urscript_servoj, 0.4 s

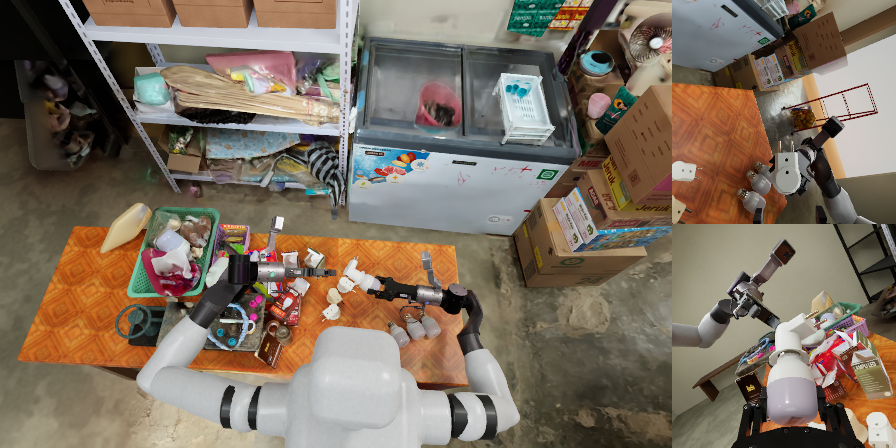R joints 8 32 -18 -87 49 22 69, 376 -59 214, 10 99 10, 86 -3 -52, 48. L joints -24 58 27 -110 -135 56 14, 383 80 282, 17 -91 -38, -28 -41 87, 57. Camera -84 33 1384, 50 2 -87, 4 -100 0
servoj([0.1354, 0.5551, -0.3207, -1.5158, 0.8570, 0.3913, 1.2082]) # right
rq_move(80) # right
servoj([-0.4128, 1.0180, 0.4641, -1.9129, -2.3484, 0.9737, 0.2463]) # left
rq_move(48) # left

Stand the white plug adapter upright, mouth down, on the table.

servoj([0.1351, 0.5566, -0.3209, -1.5158, 0.8564, 0.3919, 1.2082]) # right
rq_move(238) # right
servoj([-0.4432, 0.8623, 0.5530, -1.9057, -2.2627, 0.8784, 0.3210]) # left
rq_move(52) # left
